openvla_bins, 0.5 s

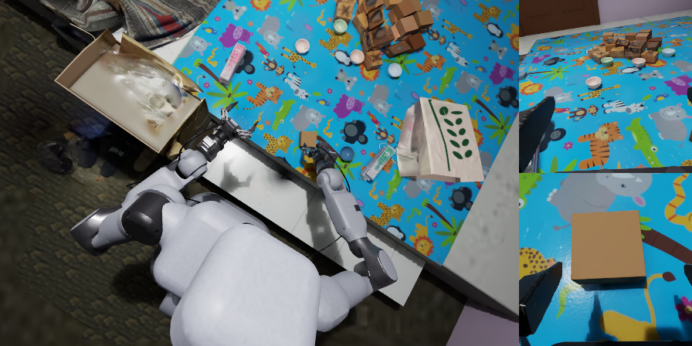R 270 -139 1219, -2 -54 84, 99 12 10, 100. L -40 -235 933, 62 -70 36, 73 68 6, 100. Camera 1253, 11 -9 -99

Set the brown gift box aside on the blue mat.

121 126 128 128 128 123 255 128 128 128 128 128 128 255
